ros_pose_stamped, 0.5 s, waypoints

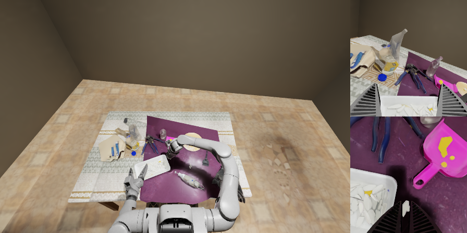R 501 25 53, 18 12 -98, 54 -84 0, 15. L 357 260 183, 93 0 -36, 13 -94 32, 119. Camera -61 26 1289, 64 -3 -77, -1 -100 3
right_pose: {position: {x: 0.5010, y: 0.0247, z: 0.0532}, orientation: {x: -0.955, y: -0.277, z: -0.104, w: 0.032}}
right_gripper: {position: 0.0147}
left_pose: {position: {x: 0.3569, y: 0.2596, z: 0.1833}, orientation: {x: 0.812, y: 0.143, z: 0.558, w: 0.096}}
left_gripper: {position: 0.1186}

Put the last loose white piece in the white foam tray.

right_pose: {position: {x: 0.4817, y: 0.0909, z: 0.0462}, orientation: {x: -0.945, y: -0.309, z: -0.099, w: 0.035}}
right_gripper: {position: 0.0112}
